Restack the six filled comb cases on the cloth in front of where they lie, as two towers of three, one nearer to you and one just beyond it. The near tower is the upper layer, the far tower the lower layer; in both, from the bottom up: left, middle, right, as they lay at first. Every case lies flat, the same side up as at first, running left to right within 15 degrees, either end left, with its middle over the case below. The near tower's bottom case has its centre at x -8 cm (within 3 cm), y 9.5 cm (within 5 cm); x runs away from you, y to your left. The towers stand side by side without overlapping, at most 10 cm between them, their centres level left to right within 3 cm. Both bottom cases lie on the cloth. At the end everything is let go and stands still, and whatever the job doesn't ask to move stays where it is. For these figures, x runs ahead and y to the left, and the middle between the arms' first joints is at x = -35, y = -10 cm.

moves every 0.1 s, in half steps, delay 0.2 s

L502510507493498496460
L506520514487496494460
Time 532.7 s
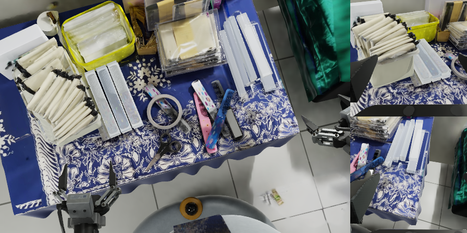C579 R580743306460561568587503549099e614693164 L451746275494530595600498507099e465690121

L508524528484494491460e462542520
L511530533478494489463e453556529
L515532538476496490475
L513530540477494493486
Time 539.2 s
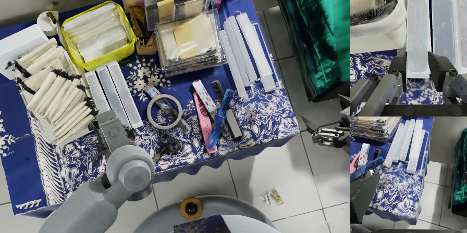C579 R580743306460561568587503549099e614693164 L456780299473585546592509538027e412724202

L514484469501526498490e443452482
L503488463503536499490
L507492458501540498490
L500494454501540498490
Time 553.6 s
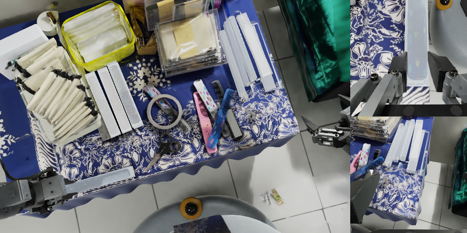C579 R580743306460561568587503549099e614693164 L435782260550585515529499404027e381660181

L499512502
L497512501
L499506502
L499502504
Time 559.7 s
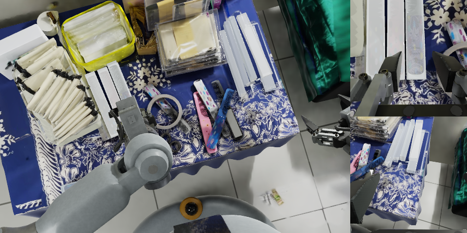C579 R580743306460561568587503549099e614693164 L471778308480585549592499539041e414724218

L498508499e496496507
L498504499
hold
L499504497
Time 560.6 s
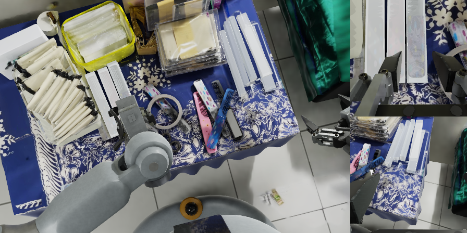C579 R580743306460561568587503549099e614693164 L471780309480585549592499539041e414723219

L499506502
L497512503
L497514503
L497514501
L498516499
L498512499500500500494
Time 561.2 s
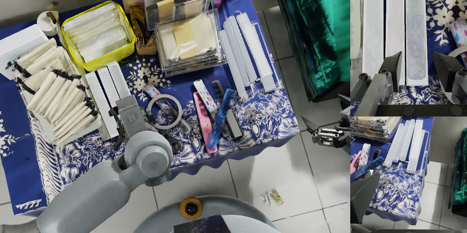C579 R580743306460561568587503549099e614693164 L470782309480585549592499539041e414723219

L498510499500500500494
L500504500500500500460
L498502499499500502463
L498500499500500500474
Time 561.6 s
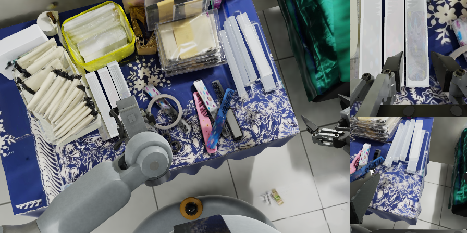C579 R580743306460561568587503549099e614693164 L470784309480585549592499539027e414723219

L500500500500500500474
L500500500500500500474
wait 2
L501486498
L502474494
L507462492500504500490
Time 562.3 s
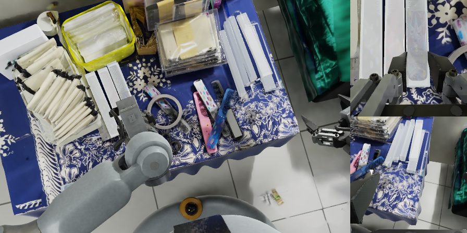C579 R580743306460561568587503549099e614693164 L470784309479585548592500539027e414723219

L507460485500508500490
L508468475503518499490
L509480465503526499490
L510490453500534500490
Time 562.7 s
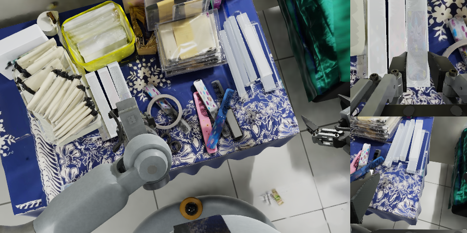C579 R580743306460561568587503549099e614693164 L471777306483585550594500534027e410720217

L508492448500540500490
L498494445500542500490
L492496445500540500490
L484496445501540498490
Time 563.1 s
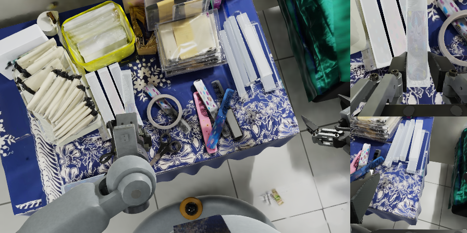C579 R580743306460561568587503549099e614693164 L471776296496585552600500507027e399710209

L477496445501540498490
L467498446499540502490
L466498448500540500490e453384454
L455498448500540500490e463382451
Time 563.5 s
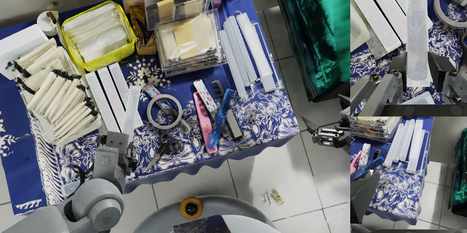C579 R580743306460561568587503549099e614693164 L466776285512585552598500478027e387691197

L448498450499540502490
L445498454499538502490
L440500456499538502490
L438502458499538502490
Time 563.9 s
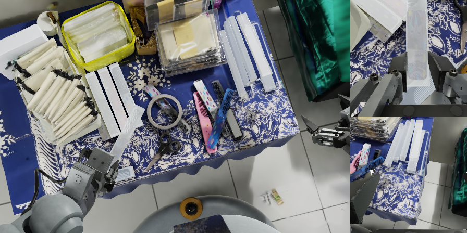C579 R580743306460561568587503549099e614693164 L457776275527585546587499450027e381670187

L437504461500538500490
L440504465500538500490
L441504469499536502490
L460500486499520502490
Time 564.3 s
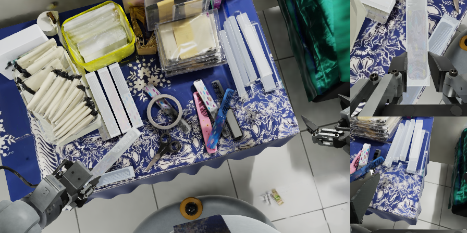C579 R580743306460561568587503549099e614693164 L447776266540584536569499427027e381657180

L465500491501522503490
L471498485502530501490
L468502490499522502490
L473504492499524502490
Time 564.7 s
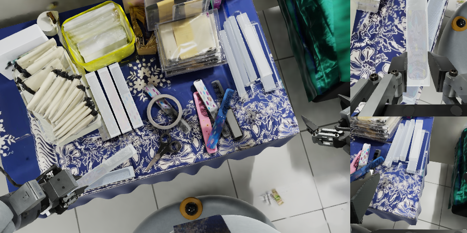C579 R580743306460561568587503549099e614693164 L440776262546585527552499415027e381654178

L481502492502532501490
L480502498502522501490
L487504502500516500490
L496508501500518500490
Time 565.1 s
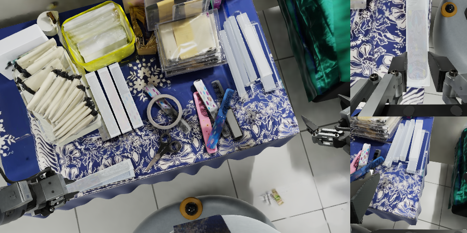C579 R580743306460561568587503549099e614693164 L436777260549585519537499407027e381656179

L496512505502510501490
L497514503
L498510499
L501510498
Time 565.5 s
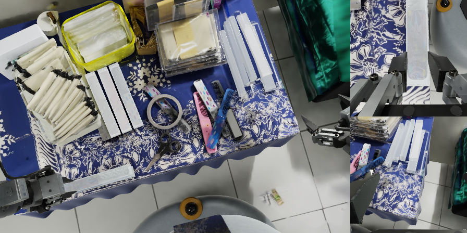C579 R580743306460561568587503549099e614693164 L435779261550585516530500405027e381658181

L500510500
L501508498
hold
hold
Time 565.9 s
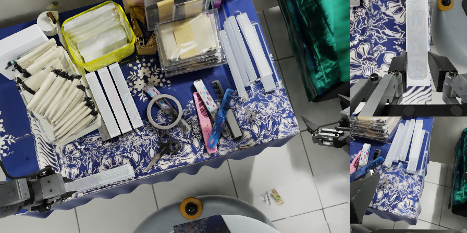C579 R580743306460561568587503549099e614693164 L435780260551585516530500405027e381659181

hold
L501502498500500500514
L501502498500500500509
L501500498500502500507
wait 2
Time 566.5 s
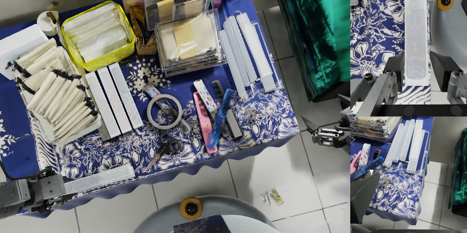C579 R580743306460561568587503549099e614693164 L435781260551585515529500404035e381659181

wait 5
L500486500
L500472500
L501466503500490500500
L503468503500484500500
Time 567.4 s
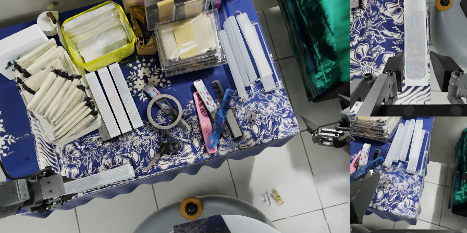C579 R580743306460561568587503549099e614693164 L435778260551585515529500404035e381657180

L510480503500474500500
L514492509502466501500
L524500503500464500500
L529502507500462500500
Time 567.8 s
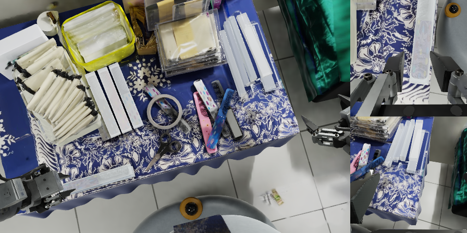C579 R580743306460561568587503549099e614693164 L435773263546585526547501412035e382653177

L534500513500462500500
L538500512500464500500
L543500517500464500500
L545500518500464500500
